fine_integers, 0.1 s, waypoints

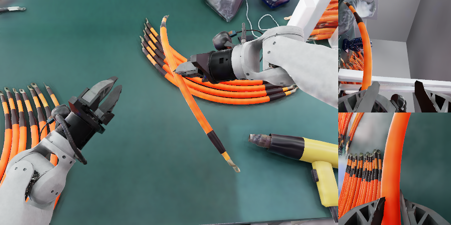R 562 -17 218, 31 78 -55, 22 -62 -76, 17. L 506 130 253, 77 -63 13, -2 17 99, 41. Camera 106 30 804, 50 -3 -86, -6 -100 0
56171,-1734,21821,-21861,-770,-4702,1747,50607,13007,25312,12928,7107,6282,4116

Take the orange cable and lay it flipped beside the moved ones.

53120,4223,24299,-18810,2083,-4767,0,50607,12999,25314,12908,7117,6269,4160
